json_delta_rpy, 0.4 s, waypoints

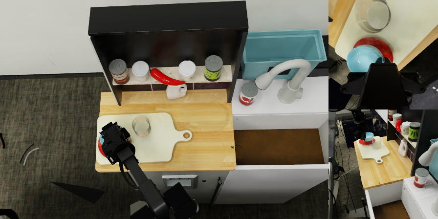R 263 183 50, 11 9 -99, -78 -61 -15, 4. Camera -1 0 937, 39 7 -92, 1 -100 -7

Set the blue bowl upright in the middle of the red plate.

{"arm": {"position": {"x": -2.4, "y": 0.5, "z": -8.1}, "rotation": {"roll": -0.4, "pitch": 0.5, "yaw": 0.0}, "grip": 0.00}}
